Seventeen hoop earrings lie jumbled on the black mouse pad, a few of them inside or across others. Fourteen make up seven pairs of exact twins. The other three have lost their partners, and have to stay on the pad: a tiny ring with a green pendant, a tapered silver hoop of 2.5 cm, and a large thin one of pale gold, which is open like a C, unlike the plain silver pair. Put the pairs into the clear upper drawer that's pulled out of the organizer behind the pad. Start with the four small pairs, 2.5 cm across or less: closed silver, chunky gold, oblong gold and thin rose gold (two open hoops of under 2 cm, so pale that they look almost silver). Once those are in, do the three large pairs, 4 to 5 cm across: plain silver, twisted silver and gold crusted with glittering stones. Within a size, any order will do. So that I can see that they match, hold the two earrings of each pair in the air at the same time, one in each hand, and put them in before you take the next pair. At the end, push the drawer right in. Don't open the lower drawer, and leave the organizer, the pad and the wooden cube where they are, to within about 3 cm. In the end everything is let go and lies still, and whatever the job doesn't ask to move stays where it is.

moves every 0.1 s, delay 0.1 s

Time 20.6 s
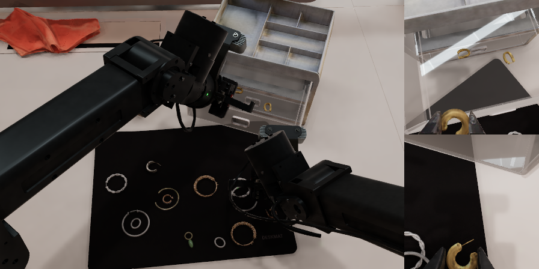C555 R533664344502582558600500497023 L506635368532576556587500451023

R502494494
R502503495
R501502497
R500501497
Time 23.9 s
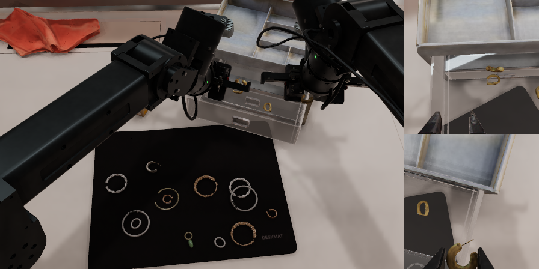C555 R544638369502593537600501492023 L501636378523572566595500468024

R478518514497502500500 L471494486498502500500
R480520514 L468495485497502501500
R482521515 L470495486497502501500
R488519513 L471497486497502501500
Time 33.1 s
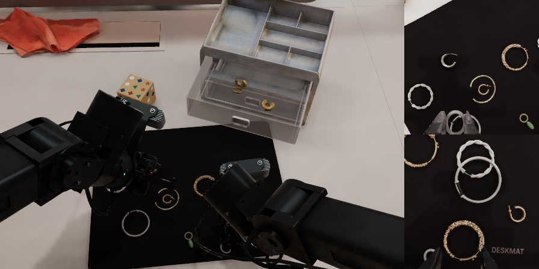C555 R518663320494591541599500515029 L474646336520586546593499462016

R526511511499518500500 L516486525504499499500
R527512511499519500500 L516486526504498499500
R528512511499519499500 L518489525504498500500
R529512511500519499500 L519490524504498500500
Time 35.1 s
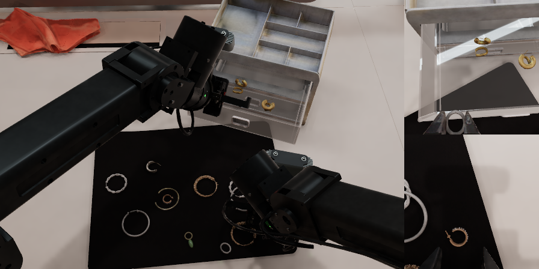C555 R532669327508591541598500480029 L502636368524576561594499465016

L505501507
L502500505
L500501503
L499502501
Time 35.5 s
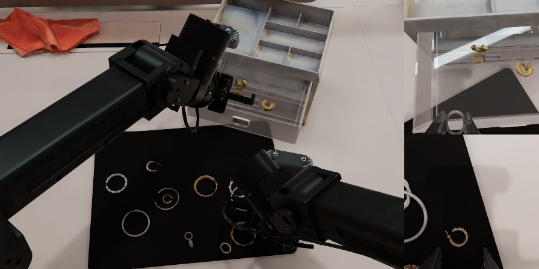C555 R532669327508591541598500480029 L504636370524575562594499465016

L499502501
L498502501
L498502501
L499502501
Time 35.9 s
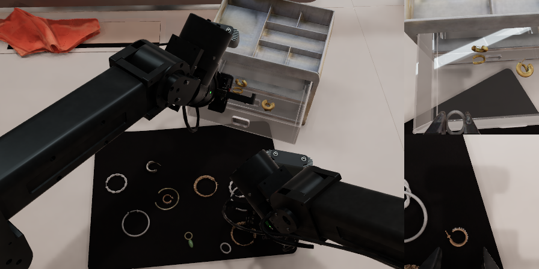C555 R532669327508591541598500480029 L504635370524575562594499466016

L499502501
hold
hold
hold
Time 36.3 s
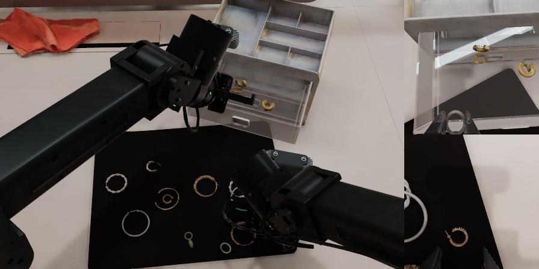C555 R532669327508591541598500480029 L504636370523575562594499466016

R488500491499499500500
R477500483
R471500478500498499500
R473499479501499499500
R476498482501499499500
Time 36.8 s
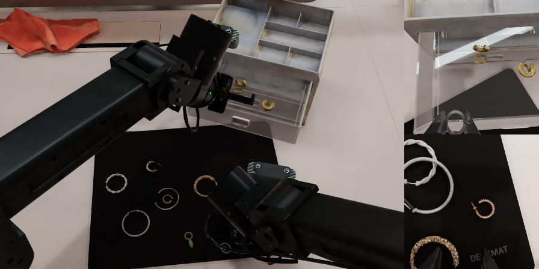C555 R524669321507592540599500483029 L504636370523575562594499466016

R480497485
R484498488501500499500
R492498493
R494498495
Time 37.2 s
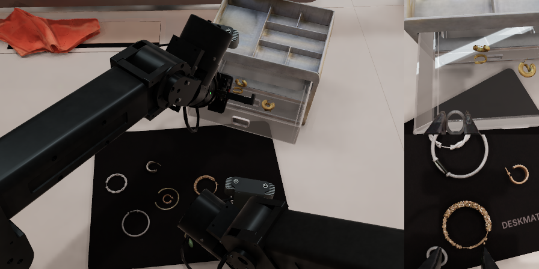C555 R516669315506592540599501484029 L504636370523575562594499466016

R494497495501500498500
R492498494
R494498495
R496498496
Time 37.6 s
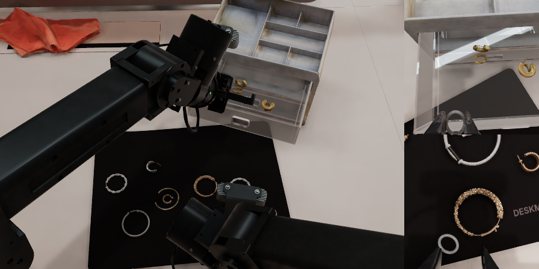C555 R513669312506592540599500485029 L504636370523575562594499466016

R496498497501499499500
R495498497
R495498497
R498498498
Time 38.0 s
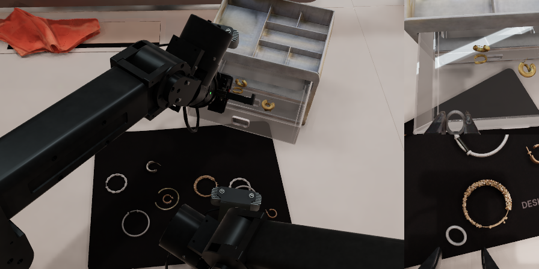C555 R511669311506592540599500486029 L504636370523575562594499466016

R501498500
R502498501
R501498501
R501498501
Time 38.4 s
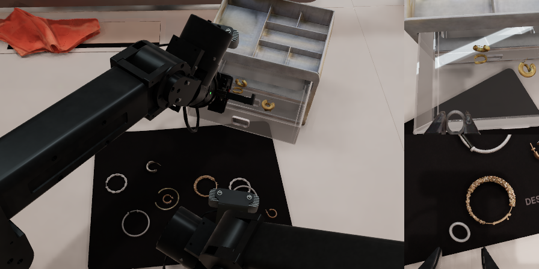C555 R510669310506592540599500486029 L504636370523575562594499466016

hold
hold
hold
hold
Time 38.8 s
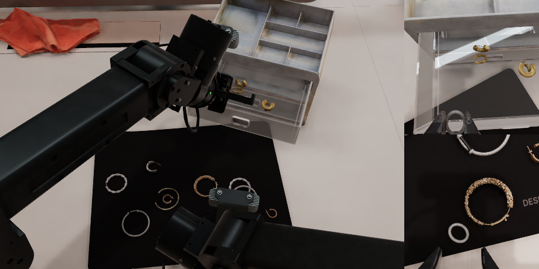C555 R511669310506591541599499486029 L504636370523575562594499466016

R500508504
R501517509501500501500
R500519508
R500516504
R499511500
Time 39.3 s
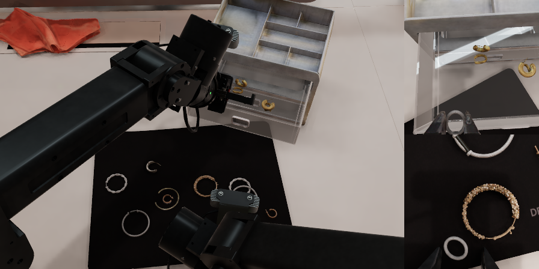C555 R511673313506591542599500485029 L504636370523575562594499466016

R501513495
R501514494497499502492
R502514493495499501492
R500513493494499501491
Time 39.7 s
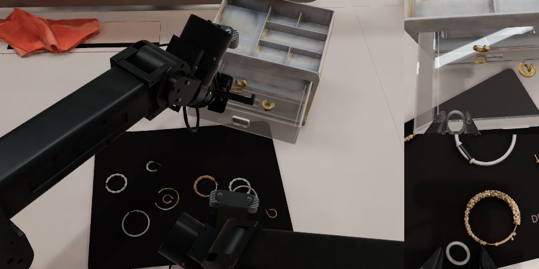C555 R511673313507588547599500486025 L504636370523575562594499466016

R499513493494499502495
R499513492493499502492
R498512492493499502494
R497508493493499502495
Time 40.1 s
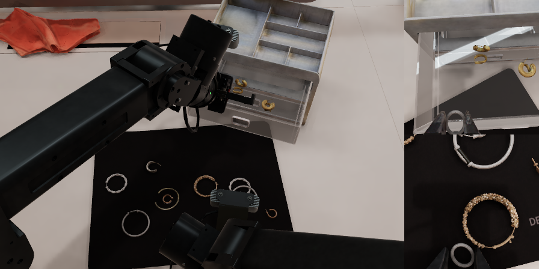C555 R511673314507588548599500486018 L504636370523575562594499466016

R496503495493499502500
R497492494493499502500
R497480494495499502506
R499466496
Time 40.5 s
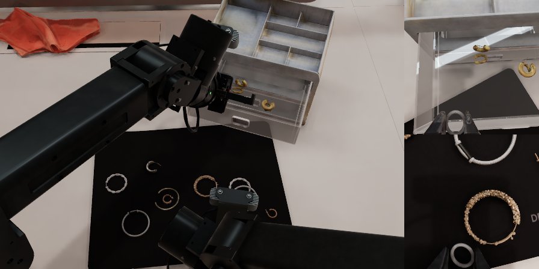C555 R511672313507590543599500485018 L504636370523575562594499466016

R500459498
R501475497
R502492496
R501501497
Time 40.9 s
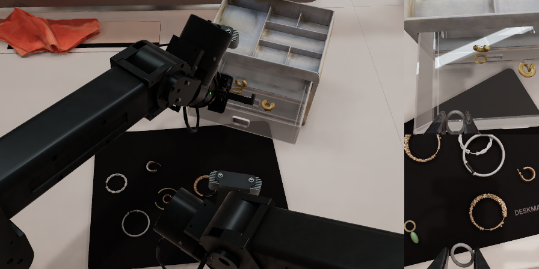C555 R510660313506590543599501485018 L504636370523575562594499466016

R500500498
hold
R499501498
hold
hold
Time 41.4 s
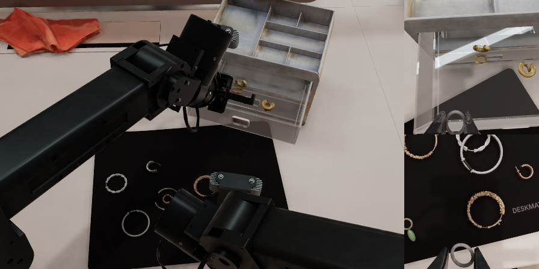C555 R511660313506591542599500486018 L504636370523575562594499466016

hold
hold
R513494504 L509504509501499499500
R525489508 L517509518502499499500
R533486512 L520515522503499499500
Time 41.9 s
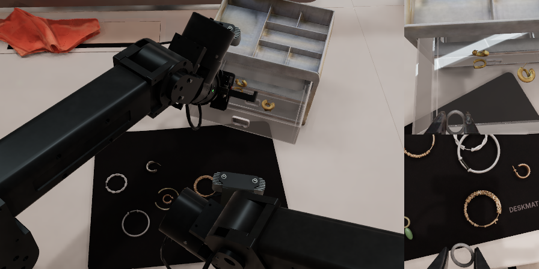C555 R513659313505591541599501486018 L505636373523574563594499467016

R533487511500500499500 L521516522503499499500
R533488511 L520512522503499499500
R532488511499500499500 L519512521503499499500
R532488512 L514513515
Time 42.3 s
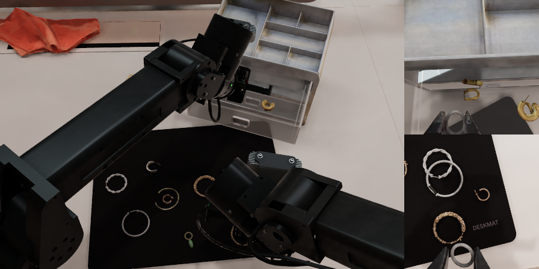C555 R526653318505591542599502484018 L513642382523571566595499468016

R531488513 L510514511501500500500
R531487515499500499500 L507511507
R530487516 L505508506
R527485518 L503504504501500500514
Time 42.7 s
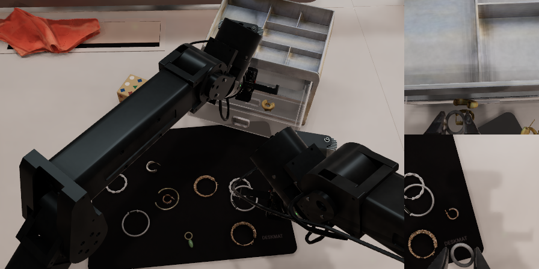C555 R538649324506591541598501483018 L516648386523571567595500468016

R526485520 L501502502500500500508
R523485523500499500500 L497490494
R521485526 L493480487
R515487528 L488471481500502500500
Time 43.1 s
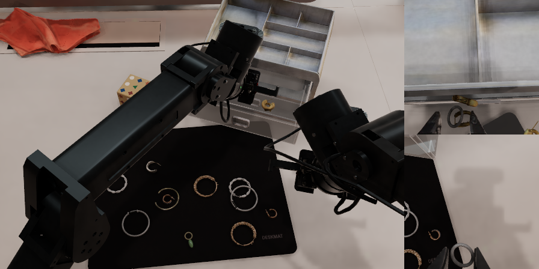C555 R547643333506591541598501482018 L515648386522572566595500468024

R511489529500500500500 L487464478501504499500
R506493520 L492475484501504499500
R500494523 L489482483499507499500
R497493530 L484488479497510501500
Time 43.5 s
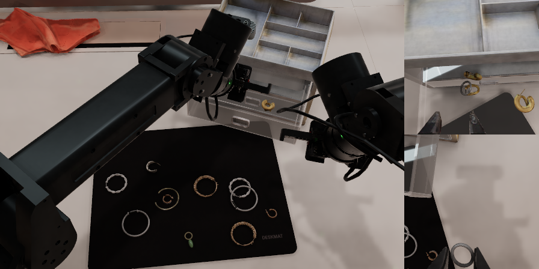C555 R551639342507591541598501481018 L511639378524572565594501465024

R492494535 L479487476497512501500
R489497533499501500500 L477488476498512501500
R484500532 L478495475497513501500
R482501531 L478499476497514502500
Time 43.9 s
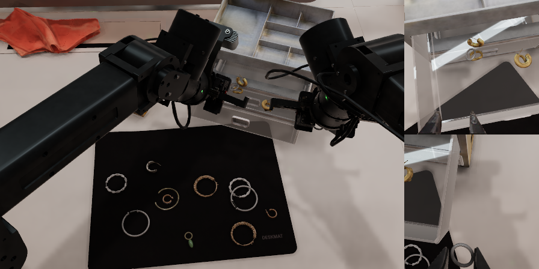C555 R547637355506591541598501481018 L502636369530576557589500454024

R481503530 L479503476497515502500
R481505529501502500500 L478506475497515502500
R480508527 L480509475497515503500
R480509527 L481512476498515503500
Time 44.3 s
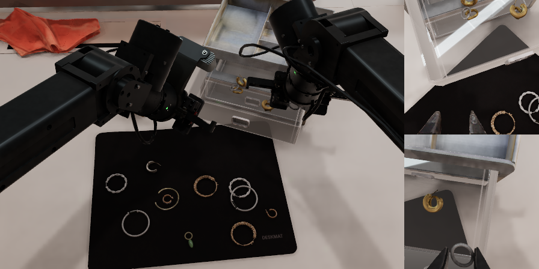C555 R539639367506591541598502481018 L492638359535581547580501440024

R481512527 L482516476498515503500
R482515526500502499500 L484518475497515503500
R485519523 L487520477498515502500
R487521521 L489522477498515502500
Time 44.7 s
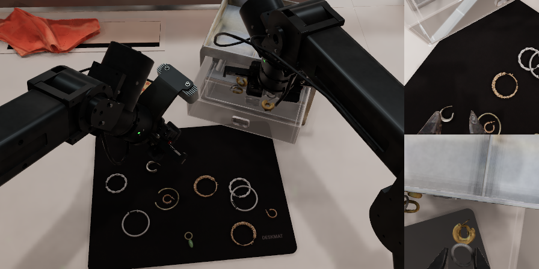C555 R531644377507591541598502480018 L484645350538585537569501427024

R492520517 L493525478498515503500
R496518512 L495526478498514503500
R498514510 L498527480498513502500
R499511510 L500528480499513502500
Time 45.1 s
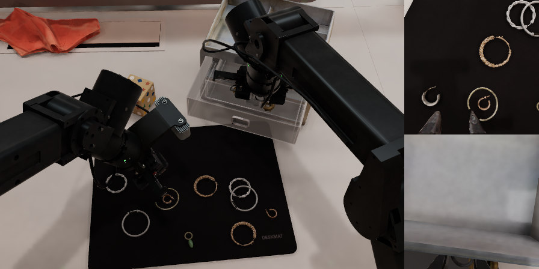C555 R528652381507592539598501480018 L480656342538588527556501417024

R500508507502501500514 L503529482499512502500
R501505504501501500508 L505531482499512502500
R501491498 L506520489499508500500
R500479492 L504508494499504499500
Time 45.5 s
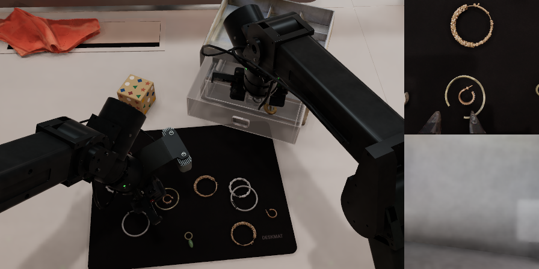C555 R527654382507591540598501480027 L480666336537590521545502411024

R499472484501498500500 L504500498
R498469482502496500500 L503500497
R499475484501495500500 L503500497
R500484488500495500500 L503501497
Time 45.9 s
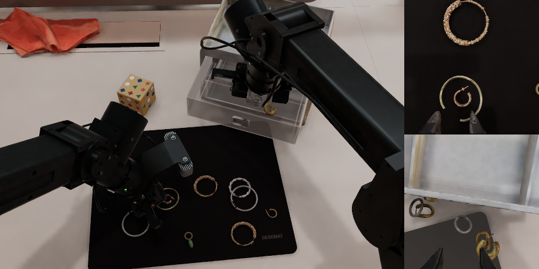C555 R527645377506591541598501483026 L480667335538590520544502410024

R500490488499495500500 L502501498
R499492489500495500500 L501500498
R498493490501495500500 L501500499
R498493493501496501500
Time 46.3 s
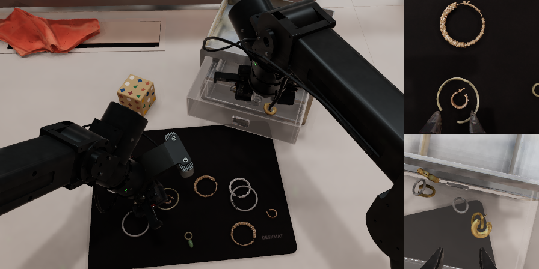C555 R527642372504592540599500488026 L481667335539590520543501410024

R498493495501496501500
R499493495501496501500
R499494495501496501500
R498494496502497501500
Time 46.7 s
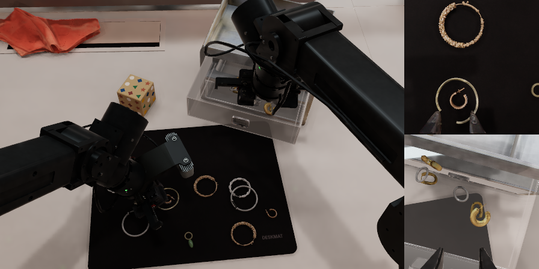C555 R527640369502592540600500493026 L481667335539590519543501410024

R498495498
R497496501
R498497502
R499498502
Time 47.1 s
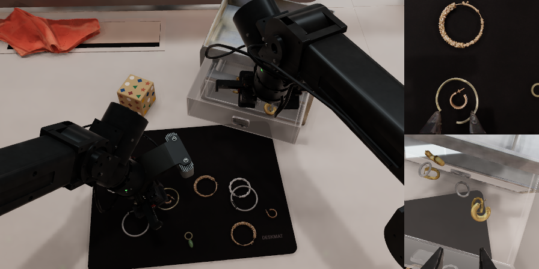C555 R527639368501592540600501495026 L481667335539590519543501410024

R499498502
R499497502
R499498501
R499498501
hold
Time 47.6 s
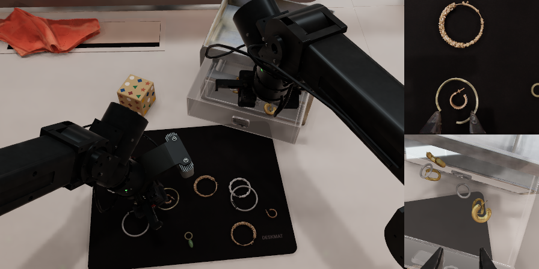C555 R527639368501591541600501495026 L481667335539590519543501410024

hold
hold
R502498487500495500500 L504509502
R504497474500490500500 L509517504
R504501467500486500500 L508518504
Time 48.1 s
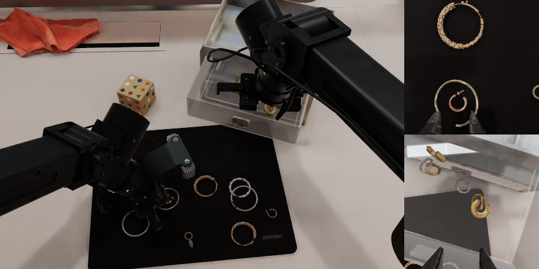C555 R528639365499591541600501499026 L482669335539590519542501409024

R503507468501484500500 L503514504
R502514469500484500500 L499509503
R502516470500483500500 L498507500
R502517471501482500500 L498504500501500500491
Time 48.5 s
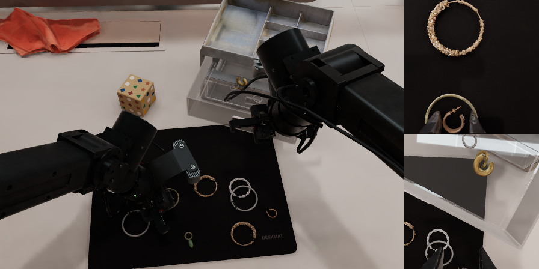C555 R530641351491591539598502518026 L484674336540590519542501409024

R503518471501482500500 L496505499501500501491
R503520473501482500500 L496504500501499502489
R502522474501482500500 L496503502501499502493
R502525475500483500500 L496500502500499502494
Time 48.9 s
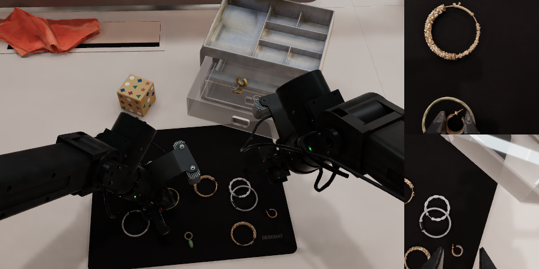C555 R532648339482591537592502539026 L484674335542589519541500409016

R502526476500483500500 L496496503500499502494
R502527480500484500500 L496486502500499502494
R501525485501486500500 L497479501501499502504
R501521490501489500500 L497479501
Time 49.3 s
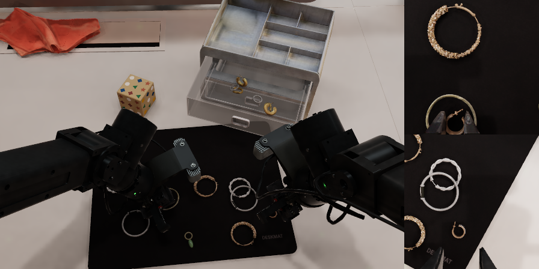C555 R533658330476591532582502557026 L484671335540590518541500409016

R500517494501492500500 L497481501
R499514497500494500500 L497484499
R499512498500496501500 L498485499
R500512497499497501500 L498487500
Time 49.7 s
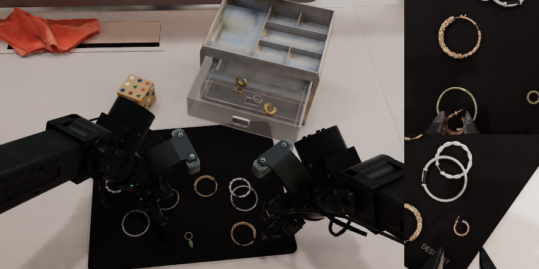C555 R534663328472591531576501565026 L483665336539590518541501409016

R500511497499497500500 L498489501
R500511497499497500500 L498490501
R500511498499497500500 L498490501
R500511497498497500500 L498490501
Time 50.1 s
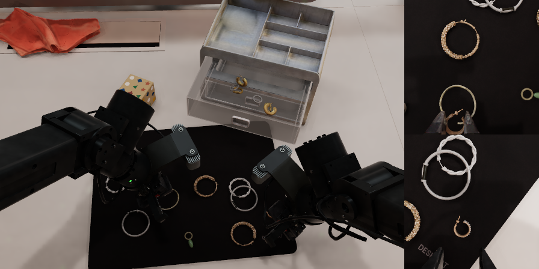C555 R534666327471591531574501567026 L483661335539590518541500409016

R500509498 L498491501
R500506498 L498494501
R500505498 L498496501
R500504498 L498497501
